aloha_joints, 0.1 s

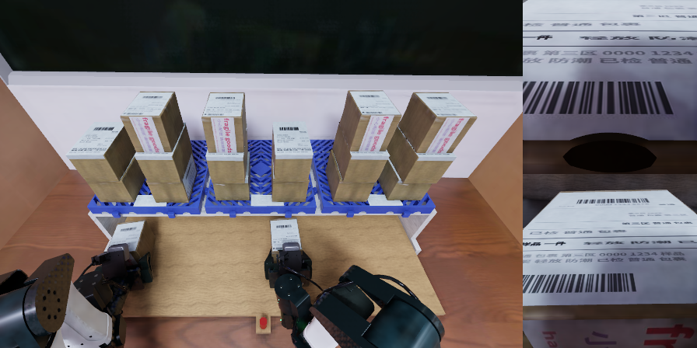R joints 41 121 33 72 38 6, 389 -55 71, 98 3 -21, 5 -100 7, 75. L joints 25 117 20 77 17 2, 371 377 59, 93 13 -33, 15 -99 4, 75. Camera 48 6 713, 71 2 -70, 2 -100 0
[0.434, 2.047, 0.344, 1.345, 0.301, 0.043, 0.78, 0.720, 2.116, 0.574, 1.262, 0.655, 0.103, 0.78]

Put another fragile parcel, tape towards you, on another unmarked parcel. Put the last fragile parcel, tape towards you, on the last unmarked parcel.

[0.573, 1.761, 0.208, 1.240, 0.520, 0.134, 0.35, 0.824, 1.866, 0.437, 1.183, 0.779, 0.157, 0.36]
